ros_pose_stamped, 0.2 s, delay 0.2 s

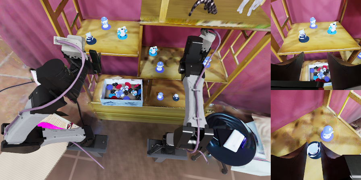R 373 -328 370, 77 -56 -30, -58 -81 2, 29. L 209 147 505, 99 -8 8, -8 -100 -1, 58. Camera -196 -47 900, 54 3 -84, 8 -100 1
right_pose: {position: {x: 0.3728, y: -0.3279, z: 0.3699}, orientation: {x: 0.768, y: -0.241, z: 0.563, w: 0.190}}
right_gripper: {position: 0.0286}
left_pose: {position: {x: 0.2095, y: 0.1467, z: 0.5049}, orientation: {x: 0.677, y: -0.032, z: 0.735, w: 0.027}}
left_gripper: {position: 0.0581}

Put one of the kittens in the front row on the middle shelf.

right_pose: {position: {x: 0.3264, y: -0.3793, z: 0.3598}, orientation: {x: 0.757, y: -0.277, z: 0.553, w: 0.208}}
right_gripper: {position: 0.0139}
left_pose: {position: {x: 0.2095, y: 0.1467, z: 0.5048}, orientation: {x: 0.677, y: -0.033, z: 0.735, w: 0.027}}
left_gripper: {position: 0.0584}
